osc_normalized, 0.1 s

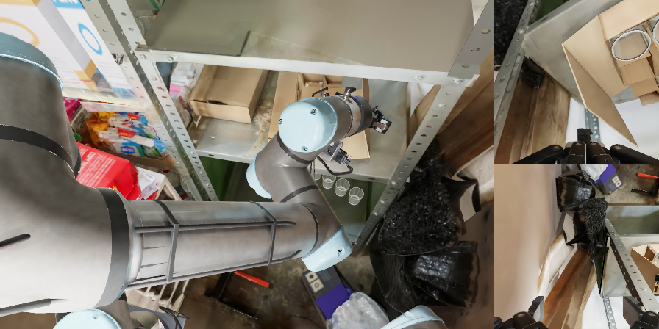R 369 -368 435, 48 -2 -88, 3 100 0, 87. L 555 -109 200, 67 -40 -63, 52 85 0, 0. Camera 70 -7 782, 46 20 -86, 21 -97 -11

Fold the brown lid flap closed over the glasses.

[0.000, 0.000, 0.000, 0.000, 0.000, 0.000, -0.99, 0.008, 0.023, -0.056, 0.001, -0.002, -0.003, 1.00]
